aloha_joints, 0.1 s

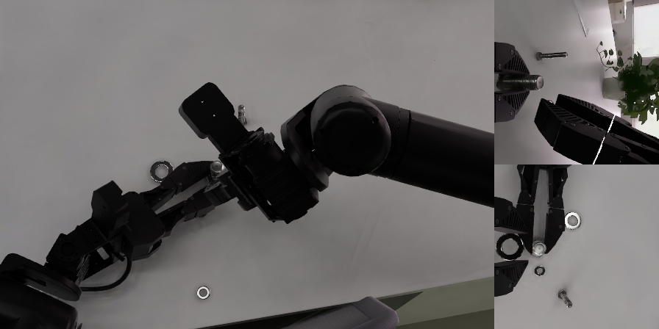R joints -68 -24 74 -91 -124 53 -62, 470 28 89, 30 20 -93, 54 -84 0, 36. L joints -21 42 -45 -84 35 -4 -30, 495 50 35, 47 -83 -29, -87 -50 0, 19. Camera 158 59 1033, 33 -6 -94, -17 -98 0
[-0.366, 0.730, -0.784, -1.469, 0.606, -0.078, -0.516, 0.18, -1.194, -0.416, 1.299, -1.588, -2.158, 0.932, -1.090, 0.33]

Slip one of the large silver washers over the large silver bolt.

[-0.366, 0.730, -0.784, -1.469, 0.606, -0.078, -0.516, 0.00, -1.219, -0.371, 1.307, -1.505, -2.128, 0.954, -1.045, 0.27]
